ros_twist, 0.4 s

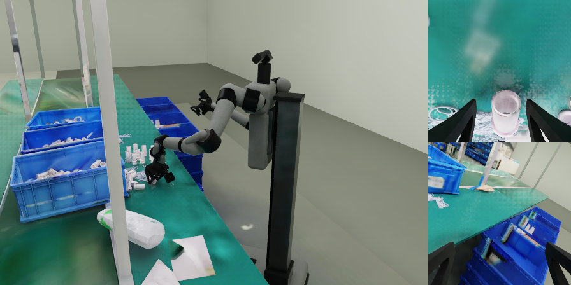R 561 -367 251, 97 -25 -1, -22 -88 42, 90. L 496 265 17, 38 -11 -92, 28 96 0, 48. Base. Camera -439 1703 833, 37 -86 -34, -92 -39 0

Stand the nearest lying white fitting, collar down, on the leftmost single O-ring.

right_twist: {linear: {x: 0.000, y: 0.000, z: 0.000}, angular: {x: 0.00, y: 0.00, z: 0.00}}
right_gripper: {position: 0.089}
left_twist: {linear: {x: 0.001, y: 0.001, z: 0.001}, angular: {x: 0.00, y: 0.00, z: 0.00}}
left_gripper: {position: 0.006}
cmd_vel: {linear: {x: 0.000, y: 0.000}, angular: {z: 0.000}}
